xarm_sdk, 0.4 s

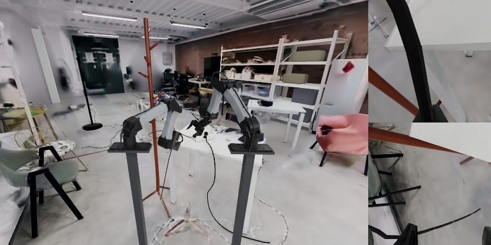R 421 -13 916, 40 64 -66, -3 -70 -71, 74. L 374 122 828, 91 1 -42, -14 -94 -32, 4. Camera -741 4 1407, 94 3 -34, 3 -100 0
right.set_servo_cartesian([420.6, -13.2, 915.9, -132.8, -15.0, -18.2])
right.set_gripper_position(643)
left.set_servo_cartesian([374.5, 122.5, 828.1, -142.5, -58.0, -41.3])
left.set_gripper_position(37)

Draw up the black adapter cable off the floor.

right.set_servo_cartesian([396.4, -36.1, 892.1, -141.8, -26.0, -22.9])
right.set_gripper_position(654)
left.set_servo_cartesian([385.1, 133.3, 897.9, -133.9, -48.0, -57.8])
left.set_gripper_position(0)
